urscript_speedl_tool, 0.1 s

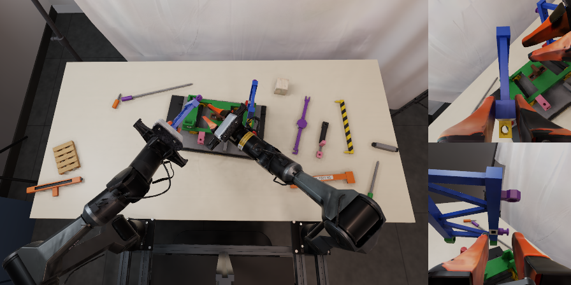R -36 699 337, -74 12 67, 64 -19 74, 28. L -134 661 275, 28 52 81, 70 46 -54, 18. Camera 980, -3 94 33, 100 3 0

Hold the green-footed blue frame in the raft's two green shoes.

speedl(in_tool([0.000, 0.000, 0.000, 0.00, 0.00, 0.00]), a=5) # right
rq_move(183) # right
speedl(in_tool([-0.001, 0.005, -0.001, 0.02, -0.02, -0.05]), a=5) # left
rq_move(255) # left
